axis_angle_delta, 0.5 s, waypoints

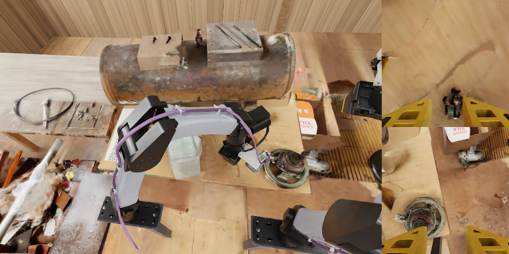R 254 -350 297, 43 -10 -90, -20 -98 1, 29. L 222 -87 43, 2 -11 -99, -86 51 -7, 23. Camera -90 -20 694, 54 14 -83, 14 -99 -7

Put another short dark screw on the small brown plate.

right position: 0.0 0.0 0.0; rotation: 0.66 0.30 0.69 0.1; gripper: 2.9
left position: -0.4 0.7 -3.0; rotation: 0.80 0.59 0.10 4.9; gripper: 2.2
